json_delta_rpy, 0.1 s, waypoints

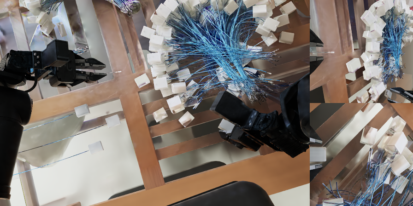R 223 -190 23, 25 22 -94, 65 -76 0, 33. L 463 76 22, -18 -80 -57, -98 22 0, 16. Camera 191 16 909, 16 -6 -98, -32 -95 0

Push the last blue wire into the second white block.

{"right": {"position": {"x": 1.1, "y": 1.9, "z": -3.1}, "rotation": {"roll": 0.1, "pitch": 0.1, "yaw": 0.0}}, "left": {"position": {"x": -1.4, "y": -2.0, "z": -3.3}, "rotation": {"roll": -0.1, "pitch": 0.1, "yaw": 0.0}, "grip": 0.16}}
